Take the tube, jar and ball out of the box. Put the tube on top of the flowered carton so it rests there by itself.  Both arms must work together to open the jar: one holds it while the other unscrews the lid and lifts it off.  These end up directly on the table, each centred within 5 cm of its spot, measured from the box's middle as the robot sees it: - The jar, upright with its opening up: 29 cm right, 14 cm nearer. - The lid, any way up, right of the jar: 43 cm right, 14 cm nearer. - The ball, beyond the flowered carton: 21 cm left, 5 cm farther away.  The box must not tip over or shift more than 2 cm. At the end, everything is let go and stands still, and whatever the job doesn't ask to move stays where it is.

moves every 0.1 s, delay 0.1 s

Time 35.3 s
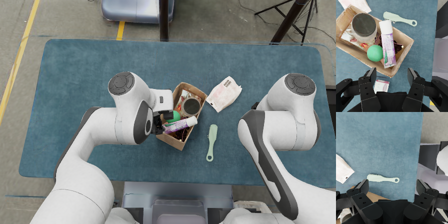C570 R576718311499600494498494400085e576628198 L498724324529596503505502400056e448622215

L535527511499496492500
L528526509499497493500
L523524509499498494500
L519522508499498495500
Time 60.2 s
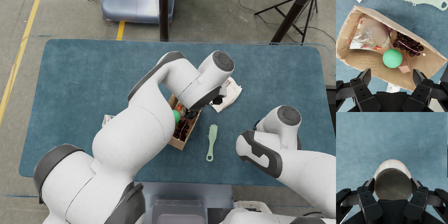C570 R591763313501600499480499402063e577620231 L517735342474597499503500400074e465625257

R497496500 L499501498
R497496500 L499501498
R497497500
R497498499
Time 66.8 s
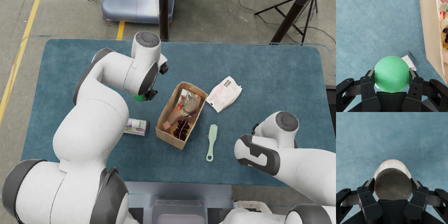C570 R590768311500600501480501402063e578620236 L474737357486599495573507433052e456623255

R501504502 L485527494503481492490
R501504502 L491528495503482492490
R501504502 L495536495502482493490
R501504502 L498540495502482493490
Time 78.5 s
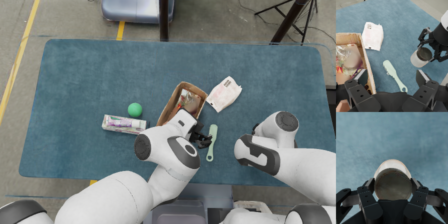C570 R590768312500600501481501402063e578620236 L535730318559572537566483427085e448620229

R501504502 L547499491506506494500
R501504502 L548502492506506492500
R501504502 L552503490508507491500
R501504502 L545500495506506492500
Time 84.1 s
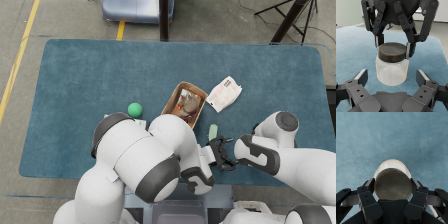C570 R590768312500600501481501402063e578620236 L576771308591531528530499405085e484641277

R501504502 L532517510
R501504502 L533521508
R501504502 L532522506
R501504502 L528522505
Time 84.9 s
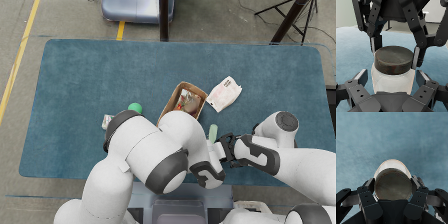C570 R590768312500600501481501402063e578620236 L588775312592530527528499404085e488648282

R501504502 L513512503
R501504502 L508510502
R501504502 L506509502
R501504502 L505508501
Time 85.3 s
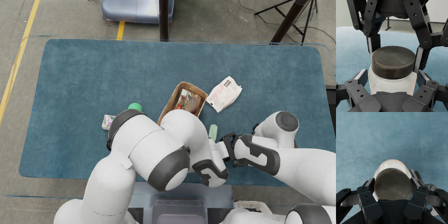C570 R590768312500600501481501402063e578620236 L591777312592530526528500404085e490650283

R501504502 L504507501
R501504502 L503506502500498501460
R501504502 L501504502500498500460
R501504502 L500502502500499500460
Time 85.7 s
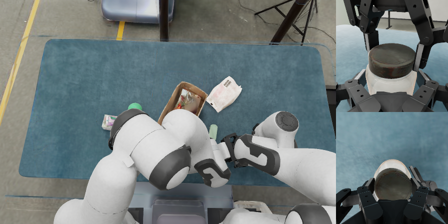C570 R590768312500600501481501402063e578620236 L592778312591531528529500404080e490651284

R500504502 L500500500500500500460
R500504501 L500500500500500500460
R500504501 L500500500500500500460
R500504501
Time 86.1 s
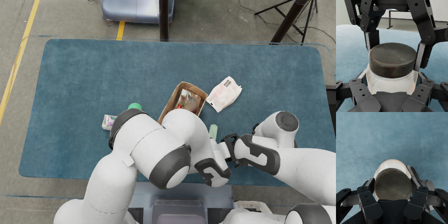C570 R590768312500600501481501402063e578620236 L592778313591531528530500404075e490652284

R500504501
R500504501
R500504501
R500499501
R500495501
R500493501 L500503500
R500491501 L500505500
R500491502499486500490 L500505500
R501491502499472500490 L500505500
R500491502499460500490 L499506500e498505507
R500492502499455499490 L499506499e497506507
R499492502499452499490 L498506500
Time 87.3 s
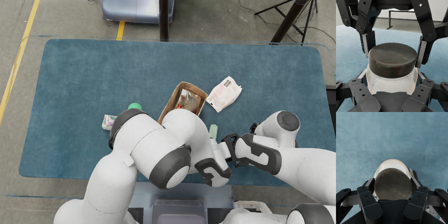C570 R591768312499600501507501400063e579620236 L592778313591531528530500404075e490652285

R499492502499451498490 L498506500
R499492502499451498490 L498506500
R499492502499451498490 L498506500
R499492502499451498490 L498506500
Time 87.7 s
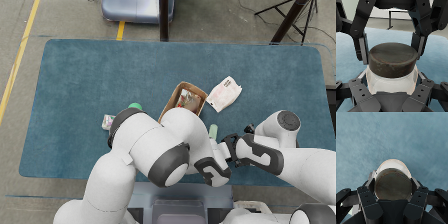C570 R590768312498600501553502415063e580620236 L592778312591531528530500405075e489652285

R499492501499451498490 L498506500
R499492501499451498490 L498506500
R499492501499450498490 L498505500
R499492501499450498490 L498505500
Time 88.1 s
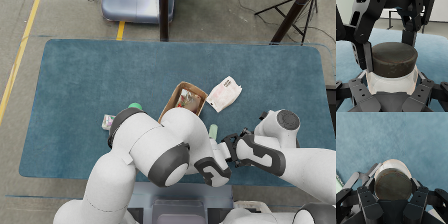C570 R590768313498600501587502451063e581620236 L592778312591531528530500405075e490652285

R499493500499451498490 L498505500
R499490500499459498490 L498505500
R500486500499467498490 L498505500e496505507
R500485500500477498490 L498505500e496505507
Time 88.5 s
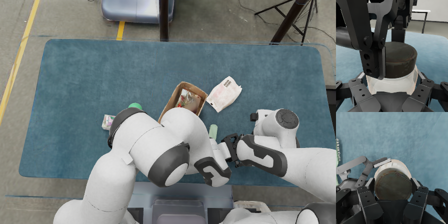C570 R589768313499600500600501495063e583620236 L592778312591531528530500405075e489652286

R500483500500483499490 L498505500
R501481499500487499490 L498505500
R501480499500489499490 L498505499
R501482499500492499490 L498505499
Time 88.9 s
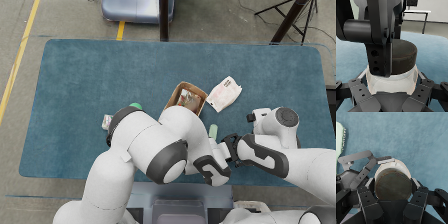C570 R589766313499600499599501514063e583620234 L592778313591530529530499405075e488653287

R501485499501495499490 L498505499
R501487499501497499490 L498505499
R501489499 L498505499
R501489498 L498505499
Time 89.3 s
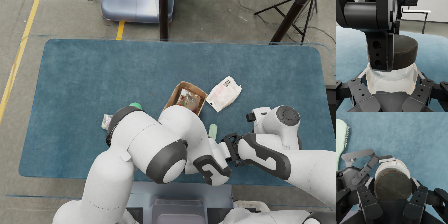C570 R589765313499600499599501516063e584621232 L592778313591530529530499405075e488653287

R501489498 L498505499
R501490498 L498505499
R501493498 L498505499
R500496498 L498505498
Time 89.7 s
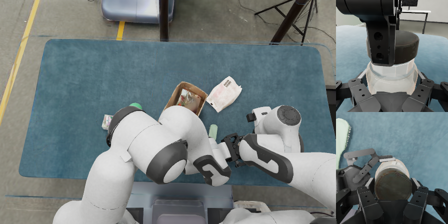C570 R590763313499600500598501519063e584621230 L592778313591530529530500405075e488653287

R499500498 L498505498
R499503497 L498505498
R499504497 L498505498
R499504497 L498505498
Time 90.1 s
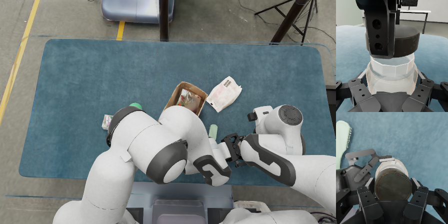C570 R590762313500600500598500518063e585621227 L592778313591530529530500405075e488653287

R499503499 L498505498
R500502500 L498505498
R500502501 L498505498
R500501502 L498505498
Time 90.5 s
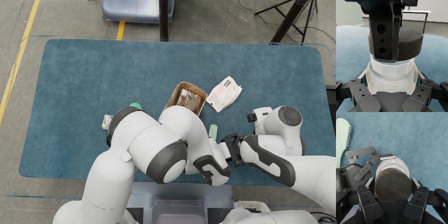C570 R589762312499600500598501518063e585621227 L592778313591530529530500405075e488653287

R500501502 L498505498
R500501502 L498505498
R500501502 L498505498
R500501502 L498505498
L498505498
L498505498
R501502500 L498505498
R501502500 L498505498
L498505498
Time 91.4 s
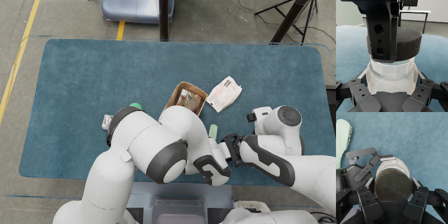C570 R589762313500600500598500518063e585621228 L592778313591530529530500405075e488653287

L498505498
L498505498
L498505498
L498505498
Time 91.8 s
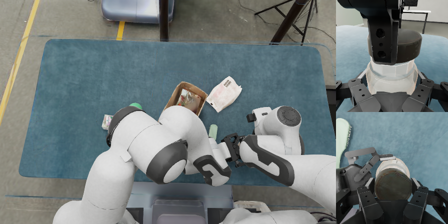C570 R589763313500600500598500518063e585621228 L592778313591530529530500405075e488653287

L498505498
R501491501 L499503499
R501484501 L500500500500500500490
R514477498
R527471495
R540475492
R547481489
R550489487
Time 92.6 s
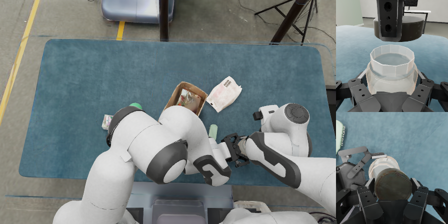C570 R596758313501600500599499516063e585621224 L592778313591530529530500405075e488653287

R537493488
R536497489
R537500490499497500490
R542503490499497500490
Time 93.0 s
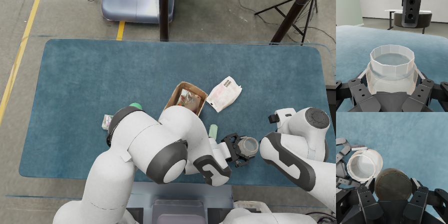C570 R608758310500600501599500516063e586622221 L592778313591530529530500405075e488653287

R543512491 L500500500500500500514
R542521492 L500500500500500500510
R533531495 L500500500500500500510
R525539497498497499490 L500500500500500500509
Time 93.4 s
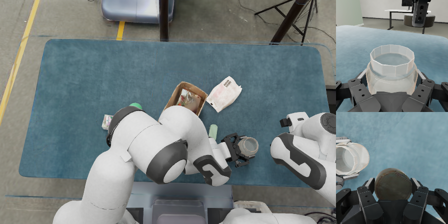C570 R619760307500600502599500516063e588622224 L592779313591530529530499405081e488653287

R515543499498498500490 L494496498
R508545501498498500490 L487490496
R505545502498498500490 L479486493
R504544502497498499490 L470482488
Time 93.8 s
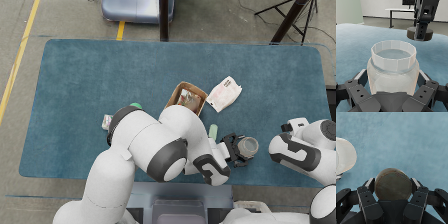C570 R622772306499600502599501516063e588622240 L591780313590531529531499405085e488654288

R506535501497497498490 L465476485
R506527503497497497490 L463468483
R505519504498498498490 L463457482502502498500
R504513505 L463449482502503498500
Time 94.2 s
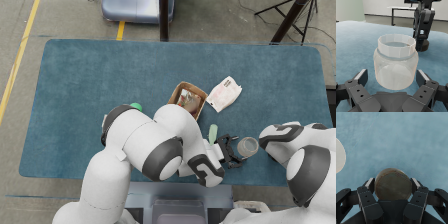C570 R623782305500600500598500517063e584625259 L584780312590533530533499405085e485651287

R504507504 L467448483502503497500e471452461
R505502503 L471450483501503497500e474455460
R505501503 L478461485500503497500
R505501504 L483472487499503497500
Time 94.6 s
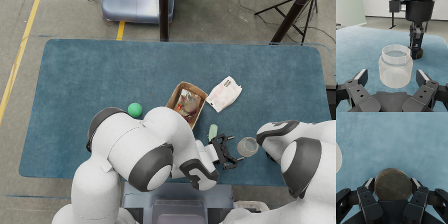C570 R622784305501600499598499518063e583627263 L577771310590532531533501405085e479643282

R505501503501499501522 L488480488499503498500
R505501503501499501522 L491485489498503498500
R505501503500500501522 L493486490498503498500
R504501504500500500516 L493486490499503498500
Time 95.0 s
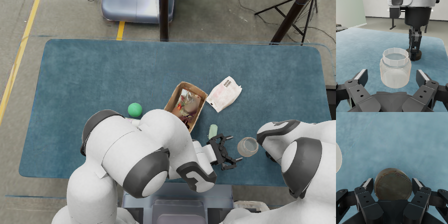C570 R623784305500600500598500518074e584627263 L575768309590532531532501405085e477640279

R503501504500499500505 L494486492499502498500
R502500503 L495486496
R501500502 L497488499
L499492501
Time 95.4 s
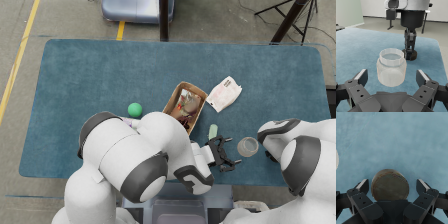C570 R624785306501600500598499518085e584627264 L574766307590531529530499405085e477638277

L501497501
R498500500 L502501501
R498500500 L502503501
R498500500 L502504501
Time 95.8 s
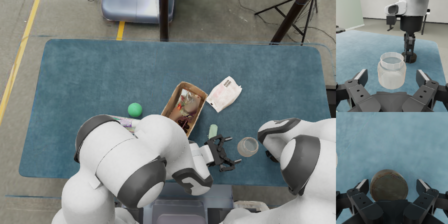C570 R624785306501600500598499519085e584627265 L573764307591530529530500405085e476636274

L502504501
L502504501
R499490500 L502504501
R499481500 L502504501
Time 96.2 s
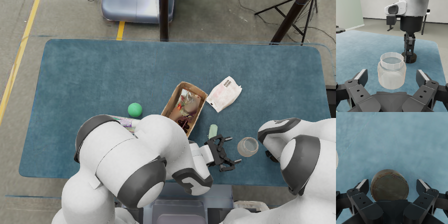C570 R624785306500600500598500519085e584627264 L573763307591530529530500405085e476636274

R499466500 L502504501
R495454501502502502500 L502504501
R491447500504502503500e531481398 L502503501
R487447499505503505500e530486396 L502503502
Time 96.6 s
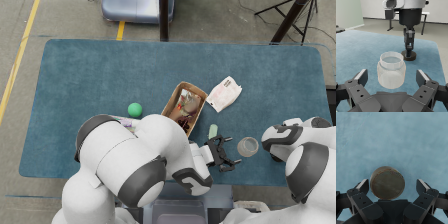C570 R627779306504600495598497520085e585625256 L573764306591530529530499405085e476636275

R486452499506502505500 L502501502
R488460499506502504500 L502501503
R490469497504501502500 L501500502
R492479496
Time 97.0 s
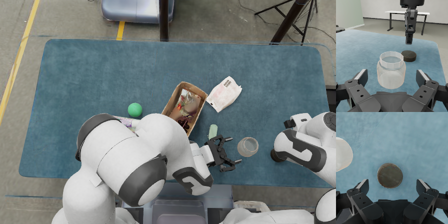C570 R626766307500600498598501519085e591622235 L574764307591530529531499405085e476637276

R493484495 Le497501504
R494487495 Le496501504
R495487495
R496486496
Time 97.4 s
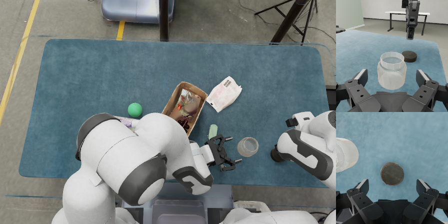C570 R625762307499600498598502519085e591622228 L574764307591530529531499405085e476637276

R497485496
R498484496
R499486497502501498500
R499488497502501498500
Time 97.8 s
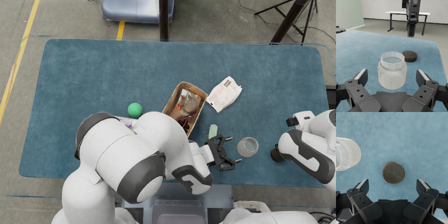C570 R624760307498600498598502519085e591622225 L574764307591530529531499405085e475637277

R500491497502501498500
R500493496
R500494496
R500494496
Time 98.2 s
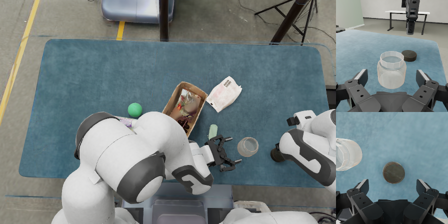C570 R624758307498600499598502519085e591622223 L574765307591530529531499405085e475637277

R499495496
R497497497
R496499497
R495501497
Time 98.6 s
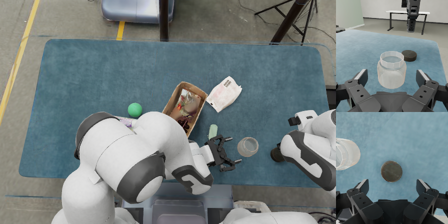C570 R625757307500600500598500518085e591622220 L574765307591530529530499405085e475637277

R497502498
R499502499
R501502501
R502501501
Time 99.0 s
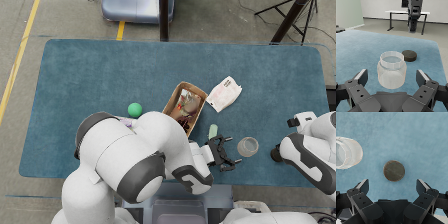C570 R623757306500600500598500518085e591623219 L574765307591530529530499405085e475637277

R502501501
R502501501
R502501501
R502501501
R502501501
R502501501
R502501501
R502501501
R502501501
R502501501
R502501501
R501501501
R501501500
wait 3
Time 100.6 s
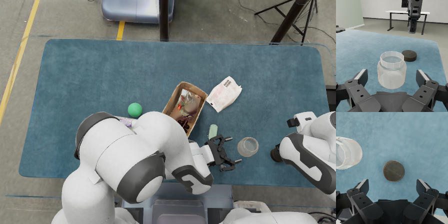C570 R623757306500600500598500518085e591623219 L574765307591530529530499405085e475637277

hold
hold
hold
hold
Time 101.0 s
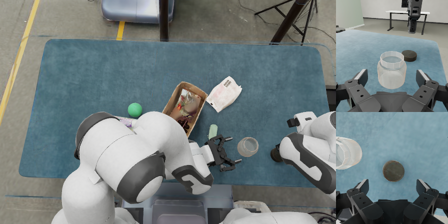C570 R624757306500600500598500518085e591623219 L574765307591530529530499405085e475637277

hold
hold
